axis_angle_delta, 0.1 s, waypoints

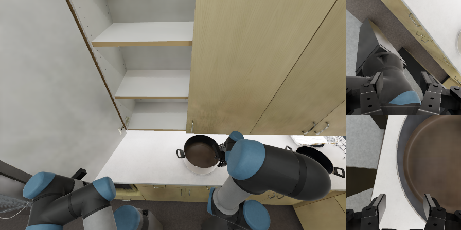R 344 -249 195, -7 20 -98, 99 14 -4, 50. L 87 385 444, 8 -35 -93, 65 -69 32, 50. Camera -83 62 1161, 68 0 -73, -3 -100 -2

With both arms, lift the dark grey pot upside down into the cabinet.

right position: 0.6 -1.8 0.2; rotation: 0.61 0.27 -0.75 8.6; gripper: 5.0
left position: 3.2 -1.9 -2.3; rotation: -0.84 -0.14 -0.52 4.7; gripper: 5.0
